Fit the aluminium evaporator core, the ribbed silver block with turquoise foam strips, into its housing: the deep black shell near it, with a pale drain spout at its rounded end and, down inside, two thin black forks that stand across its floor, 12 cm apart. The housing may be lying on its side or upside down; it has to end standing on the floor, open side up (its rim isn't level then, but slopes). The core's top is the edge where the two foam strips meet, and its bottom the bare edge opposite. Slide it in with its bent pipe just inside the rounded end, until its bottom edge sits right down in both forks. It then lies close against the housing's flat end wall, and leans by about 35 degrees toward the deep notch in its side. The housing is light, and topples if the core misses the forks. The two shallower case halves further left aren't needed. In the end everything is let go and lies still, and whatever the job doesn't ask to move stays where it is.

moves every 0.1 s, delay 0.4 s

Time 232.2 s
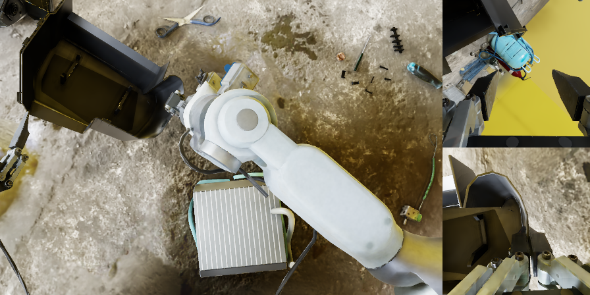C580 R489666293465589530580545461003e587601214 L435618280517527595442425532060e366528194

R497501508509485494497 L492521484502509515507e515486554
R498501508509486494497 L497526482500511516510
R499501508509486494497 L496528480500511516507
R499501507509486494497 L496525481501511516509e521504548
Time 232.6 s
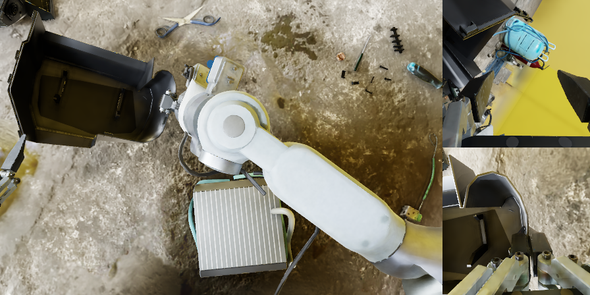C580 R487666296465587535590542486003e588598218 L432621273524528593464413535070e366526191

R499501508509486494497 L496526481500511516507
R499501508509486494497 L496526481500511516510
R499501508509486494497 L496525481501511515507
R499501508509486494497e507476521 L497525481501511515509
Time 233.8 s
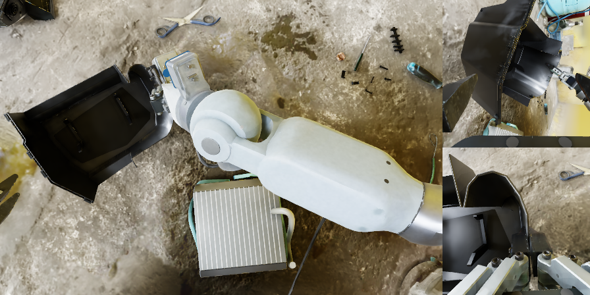C580 R482665305459580545581509557003e592581234 L428649253539544581539413529100e384533228

R500500510509486495497
R502508508506492497497e496486510
R505515505e495493507
R505516502
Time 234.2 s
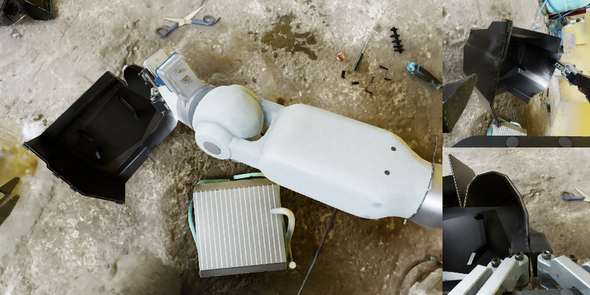C580 R480665308457578546567494574003e591574239 L428649253540544581539412528100e385534229

R505513503
R505511503
R504507502
R504506502
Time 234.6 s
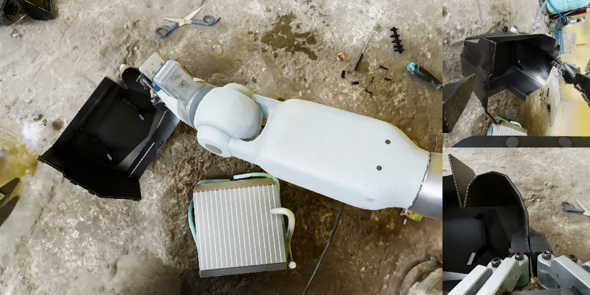C580 R480668309455576547561488578003e589571242 L428649253540544581539412528100e385534229

R504507502
R504510502e497497503
R504510502e496497503
R504505503
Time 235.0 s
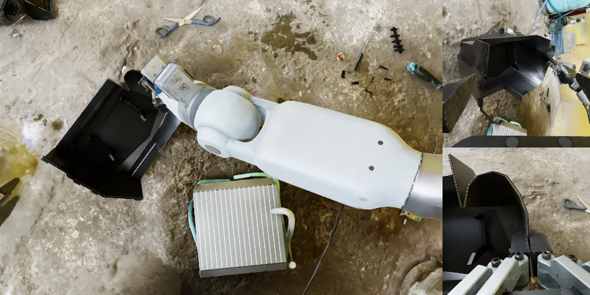C580 R480671310455576547561488578003e588572242 L428649253540544581539412528100e385535229

R505501504
R505501504
R505501504
R505501504
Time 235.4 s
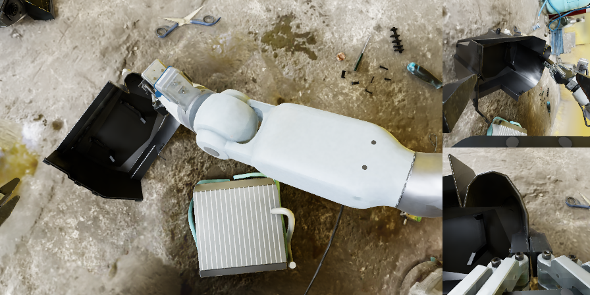C580 R480674309455576546561488578003e587572242 L428649253540544581539412528100e385535229

R505501503
R504501503
R503501502
R502500501
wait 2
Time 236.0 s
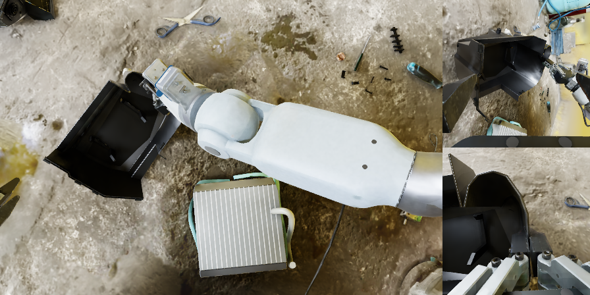C580 R480674310455576547562488578003e587572243 L428649253540544581539412528100e385535229

hold
hold
R500500500500500500538
R500500500500500500538
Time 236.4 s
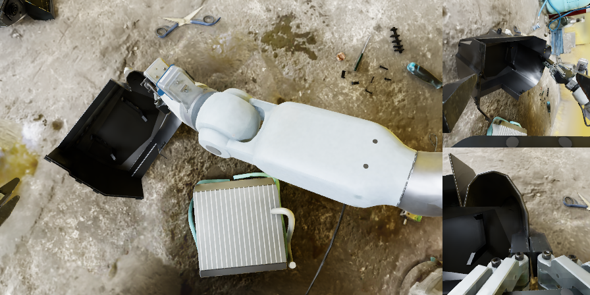C580 R481674310456576547562488578003e587572243 L428649253540544581539412528100e385535229

R500501499500500500530
R500501499500500500511
hold
hold
hold
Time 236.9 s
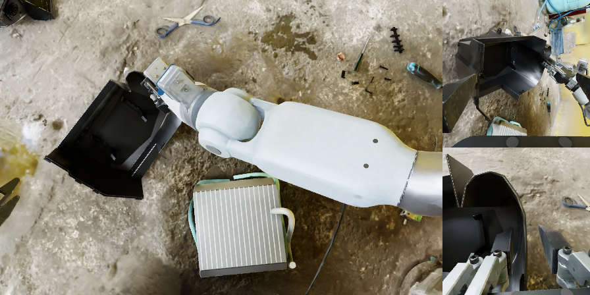C580 R481674310456576547562488578038e587572243 L428649253540544581539412528100e385535229

hold
R510485489
R520468480
R524470478497500501500
R522479478494501503500
R517490484495501502500
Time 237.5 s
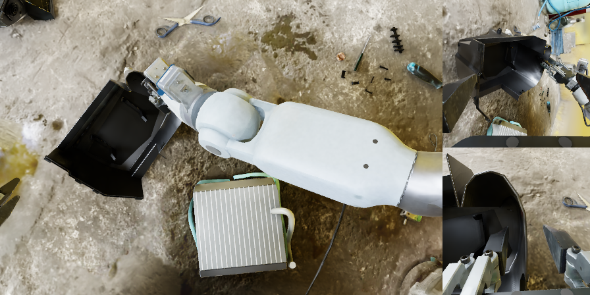C580 R483672308456576547562488577040e591570241 L428649253540544581539412528100e385535229

R519499486493501503506
R524505483489501505506
R529508488489503504500
R527508488490503504505
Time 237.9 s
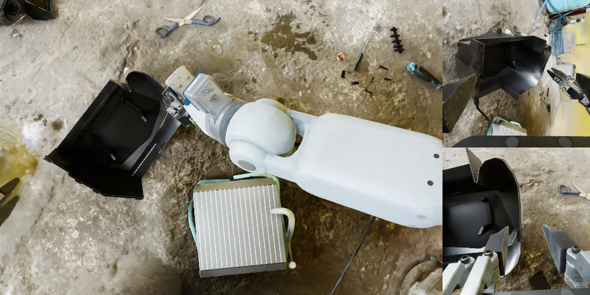C580 R493664300455578544564493577040e603565237 L428649253540544581539412528100e385535229

R528509486489502504500
R530511487489503503500e515490491
R530511486489503503500
R531511486489502504500
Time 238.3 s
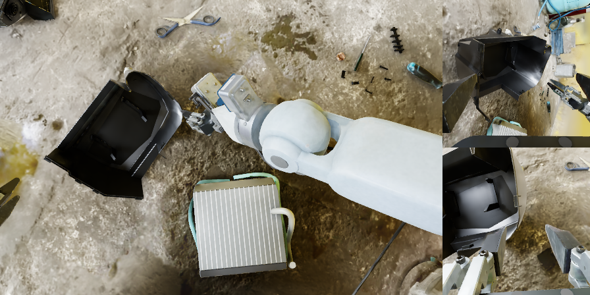C580 R502666293450581532565510575046e611562232 L428649253540544581539412528100e385535229

R531511488490503503500
R531512488490503502507
R530512484488502503507
R530512486489503503505
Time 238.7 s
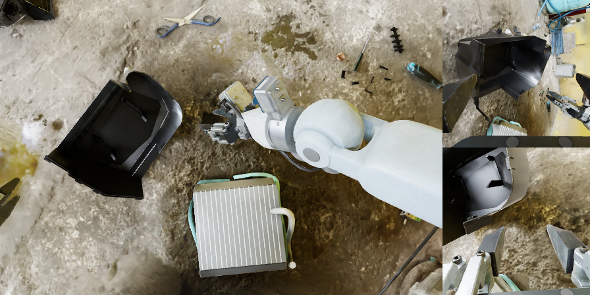C580 R513670286446581520566527570048e617559228 L428649253540544581539412528100e385535229

R531512487489503503505
R532513484488503504500
R532513487489503503500
R532513485489503503505
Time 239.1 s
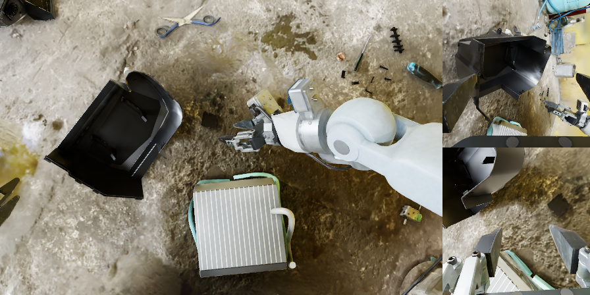C580 R524674280442581510566540563055e621558224 L428649253540544581539412528100e385535229

R532512485488503503500
R532513486489503502500e499499502
R532513487489503503500e497500504
R532512486489502503500
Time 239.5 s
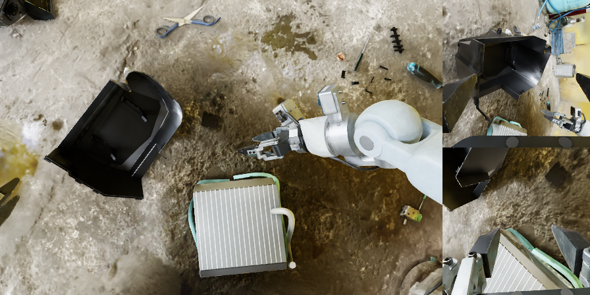C580 R535678273436577499565554554059e623558221 L428649253540544581539412528100e385535229

R532512488490503502500
R531513486489503502507
R532514484488503503507
R532514486489502503505
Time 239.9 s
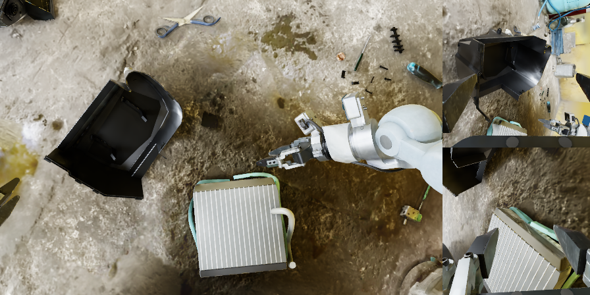C580 R547682267432572488563566541062e622559221 L428649253540544581539412528100e385535229

R532516485488503502505
R528516486488503502500
R524515487490502502500e478523508
R511516492495502500500
